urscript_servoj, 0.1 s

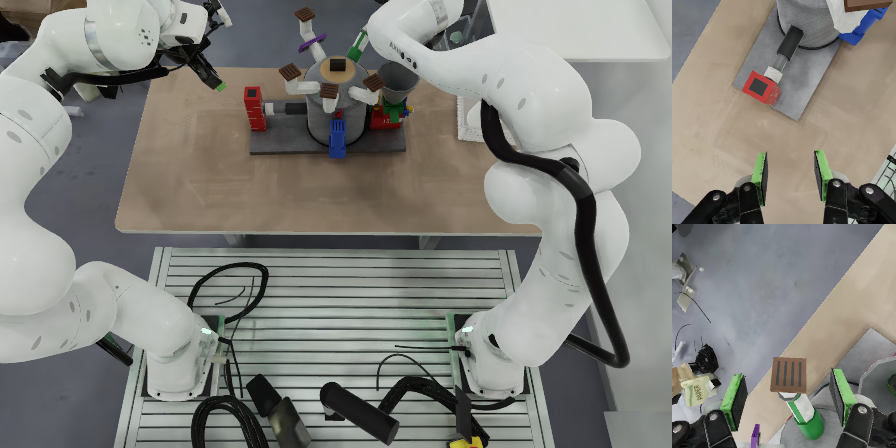R joints 46 16 -23 -87 -14 134 85, 719 -123 328, 60 -3 -80, -63 -63 -46, 71. L joints -27 -22 16 -123 -8 119 50, 504 287 302, 23 -28 -93, -83 -55 -3, 41. Camera -192 25 1009, 43 -2 -91, 0 -100 2
servoj([0.8068, 0.2788, -0.4013, -1.5121, -0.2357, 2.3413, 1.4862]) # right
rq_move(35) # right
servoj([-0.4665, -0.3824, 0.2727, -2.1458, -0.1421, 2.0707, 0.8696]) # left
rq_move(127) # left

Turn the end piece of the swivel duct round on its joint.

servoj([0.7333, 0.1988, -0.3503, -1.6364, -0.1002, 2.4819, 1.2181]) # right
rq_move(37) # right
rq_move(128) # left
